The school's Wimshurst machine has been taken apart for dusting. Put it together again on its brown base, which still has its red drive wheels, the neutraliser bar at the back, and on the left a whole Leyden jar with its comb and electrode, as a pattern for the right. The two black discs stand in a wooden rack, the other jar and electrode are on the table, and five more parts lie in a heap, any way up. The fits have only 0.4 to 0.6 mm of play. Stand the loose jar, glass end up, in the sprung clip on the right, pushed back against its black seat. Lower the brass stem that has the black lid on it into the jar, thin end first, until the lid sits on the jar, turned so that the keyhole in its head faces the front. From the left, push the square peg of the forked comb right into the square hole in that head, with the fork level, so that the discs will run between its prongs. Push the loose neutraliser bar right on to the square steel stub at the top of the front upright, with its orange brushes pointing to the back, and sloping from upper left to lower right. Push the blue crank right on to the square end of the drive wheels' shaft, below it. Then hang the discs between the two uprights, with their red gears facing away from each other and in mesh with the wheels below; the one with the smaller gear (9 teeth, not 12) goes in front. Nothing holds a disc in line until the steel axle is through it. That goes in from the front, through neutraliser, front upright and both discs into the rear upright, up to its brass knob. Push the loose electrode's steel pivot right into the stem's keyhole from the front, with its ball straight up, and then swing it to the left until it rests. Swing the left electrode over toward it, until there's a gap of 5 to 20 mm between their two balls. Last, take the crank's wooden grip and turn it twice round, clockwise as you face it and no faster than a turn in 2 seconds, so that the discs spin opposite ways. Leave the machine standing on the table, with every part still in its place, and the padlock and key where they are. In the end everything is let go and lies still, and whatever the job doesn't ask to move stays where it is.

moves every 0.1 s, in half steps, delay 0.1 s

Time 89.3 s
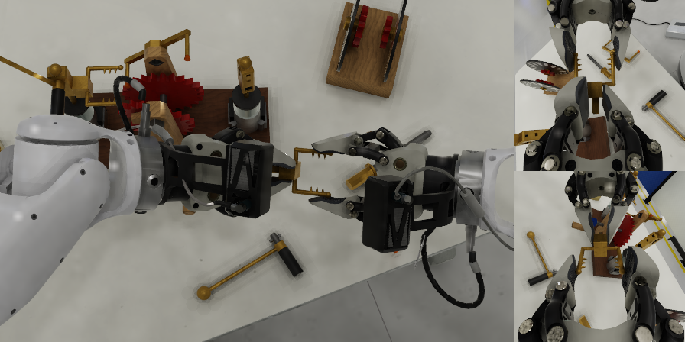C571 R509692312404525515501451587055e629662249 L504688310589542517495547412017e420635237

R501500498500500500460
R501500498500500500460
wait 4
L500500500500500500514
L500500500500500500513
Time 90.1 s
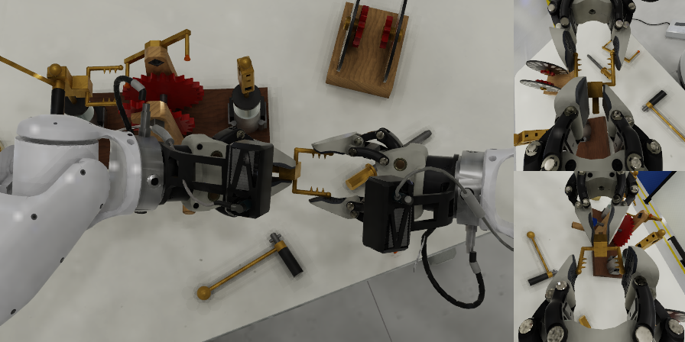C571 R509692312404525516501451587055e629662249 L504688310589542517495547412018e420635237

L500500500500500500511
hold
hold
hold
